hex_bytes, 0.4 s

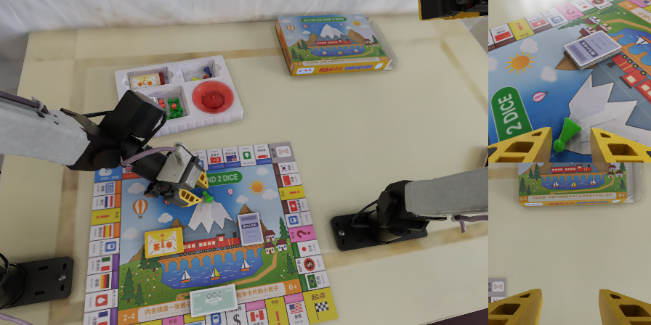R 341 256 417, -6 89 46, 99 -1 16, 38. L -40 521 193, 82 51 -27, -34 5 -94, 25. Camera 558, 9 89 45, 100 -10 0

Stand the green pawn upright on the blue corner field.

8028067FB7F880380497F8227C27E96757DA8F4BF1
